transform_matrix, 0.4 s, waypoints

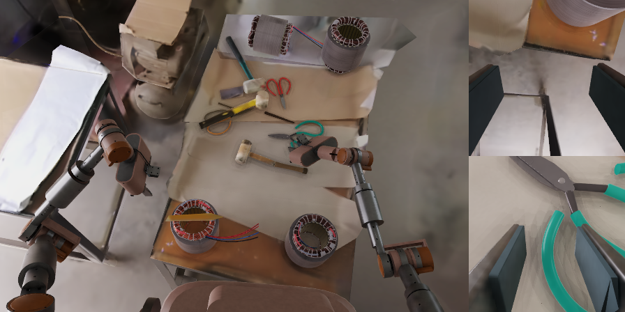R 701 -149 24, 49 37 -79, 61 -79 0, 32. L 443 308 210, -4 -19 -98, -100 0 5, 56. Camera -12 50 1329, 45 1 -89, 7 -100 2
right matrix: 0.622 0.609 0.492 0.701 0.481 -0.793 0.374 -0.149 0.618 0.004 -0.786 0.024; gripper: 0.032
left matrix: 0.010 -0.999 -0.044 0.443 -0.981 -0.001 -0.192 0.308 0.192 0.045 -0.980 0.210; gripper: 0.056

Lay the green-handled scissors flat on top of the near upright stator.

right matrix: 0.622 0.610 0.490 0.702 0.481 -0.792 0.376 -0.148 0.618 0.002 -0.786 0.012; gripper: 0.030
left matrix: 0.010 -0.999 -0.044 0.443 -0.982 -0.001 -0.191 0.309 0.191 0.045 -0.981 0.210
